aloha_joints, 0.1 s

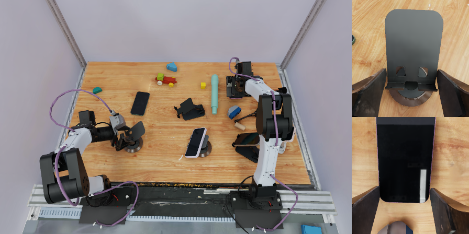R joints 4 124 92 -23 4 2, 516 -280 32, 56 -4 -83, 0 -100 5, 70. L joints 14 74 33 -31 64 69, 245 224 87, 35 -84 -41, -92 -39 0, 67. Camera -182 2 959, 51 2 -86, 2 -100 -1
[0.246, 1.292, 0.584, -0.533, 1.124, 1.213, 0.74, 0.066, 2.171, 1.604, -0.403, 0.077, 0.035, 0.77]

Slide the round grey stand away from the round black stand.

[0.347, 1.336, 0.640, -0.661, 1.144, 1.348, 0.55, 0.061, 2.189, 1.582, -0.350, 0.012, 0.030, 0.55]
